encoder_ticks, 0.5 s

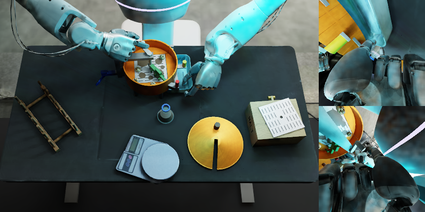R joints 85 -67 -4 120 -76 19 16, 269 -46 237, -51 50 -70, -74 -67 6, 28, tips -47 -78 199, -44 -115 199, -24 -78 97, -3 -79 92, 16 -86 82. L joints 87 -57 -40 109 -66 -35 -15, 364 121 53, 0 -60 -80, 96 22 -16, 23, tips -44 81 193, -43 113 193, -24 80 99, -4 81 93, 15 86 83. Camera 988 7 1223, -43 1 -91, 2 100 0
3014,1288,1998,3410,1179,2269,2226,28,-47,-78,199,-44,-115,199,-24,-78,97,-3,-79,92,16,-86,82,3039,1405,1592,3294,1294,1645,1874,23,-44,81,193,-43,113,193,-24,80,99,-4,81,93,15,86,83

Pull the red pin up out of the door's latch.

3014,1288,1998,3410,1179,2269,2226,31,-47,-78,199,-44,-115,199,-24,-78,97,-3,-79,92,16,-86,82,3243,1358,1602,3304,1204,1942,2059,27,-43,82,193,-43,113,193,-24,80,99,-4,81,93,15,86,83
